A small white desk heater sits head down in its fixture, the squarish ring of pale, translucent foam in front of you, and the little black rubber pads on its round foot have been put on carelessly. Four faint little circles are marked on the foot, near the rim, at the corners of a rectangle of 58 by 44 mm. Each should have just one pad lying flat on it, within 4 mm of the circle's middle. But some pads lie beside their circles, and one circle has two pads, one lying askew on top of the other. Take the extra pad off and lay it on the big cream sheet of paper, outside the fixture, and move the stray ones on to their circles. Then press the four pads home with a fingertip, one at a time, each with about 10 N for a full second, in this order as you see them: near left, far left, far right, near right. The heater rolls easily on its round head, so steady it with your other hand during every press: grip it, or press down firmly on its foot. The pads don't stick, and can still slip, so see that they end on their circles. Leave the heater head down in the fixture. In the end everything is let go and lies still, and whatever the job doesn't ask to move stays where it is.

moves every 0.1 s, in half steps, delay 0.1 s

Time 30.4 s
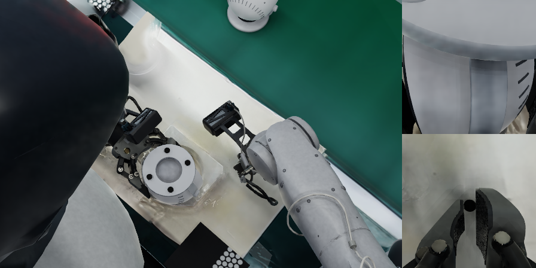C573 R527775321485597520578499562008e559680241 L487760307574519435436490424091e375703347

R498506499
hold
hold
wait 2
R501502498500500500508
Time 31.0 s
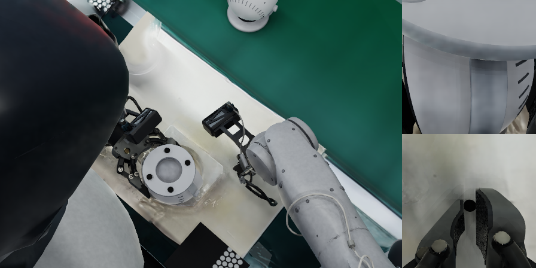C573 R526776321485597519578499562008e558681242 L487760307574519435436490424091e375703347

R501502498500500500508
R500502500498500499506
hold
hold
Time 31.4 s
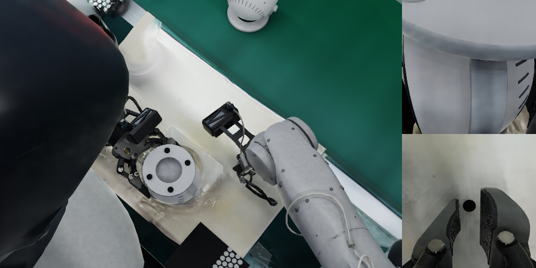C573 R527776321486597519578499562015e558681242 L487760307574519435436490424091e375703347

hold
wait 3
R499494497
R501488498
R500472500
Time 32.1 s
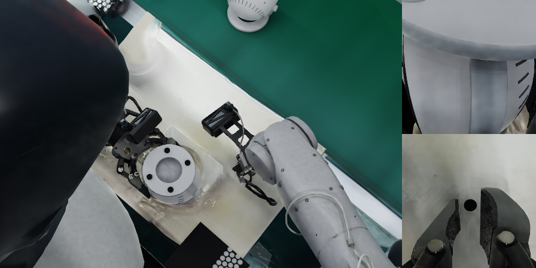C573 R526776321486597519578500562015e558681242 L487760307574519435436490424091e375703347

R501458503502498501500
R500426504502496501500
R501402503502494501500
R494384503504492500495
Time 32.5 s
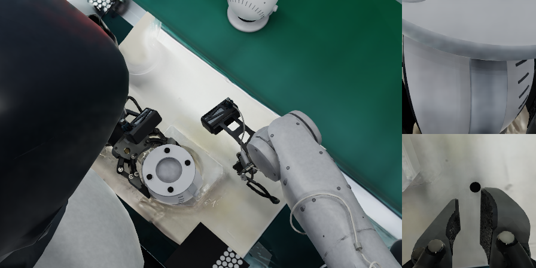C573 R526766320484597517577501564015e560677240 L487760307574519435436490424091e375703347

R488384498503492499495e512468479
R468392492503492499494e510476482
R452398487504494500500
R443424480503494499500
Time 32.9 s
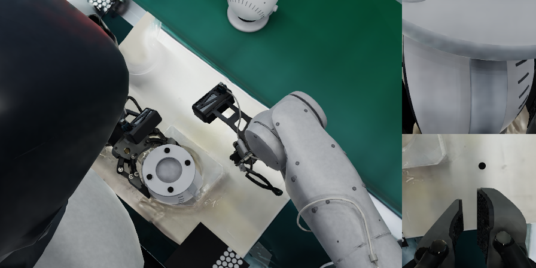C573 R521745318484597517574501568009e562670237 L487760307574519435436490424091e375703347

R443446480503494499500
R442462477500492500500
R436470476500492500500
R431480476503494499500
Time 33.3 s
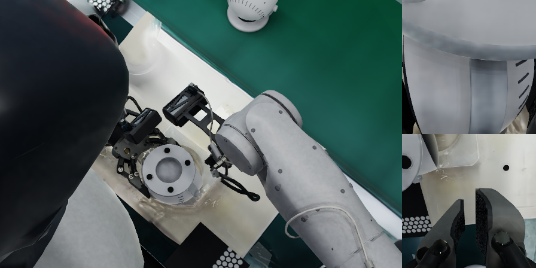C573 R508735313483597517571500570008e563667238 L487760307574519435436490424091e375703347

R430486473502494501500
R430494473500492500500e494484527
R432502474500492500500e492484532
R441504474501492498500
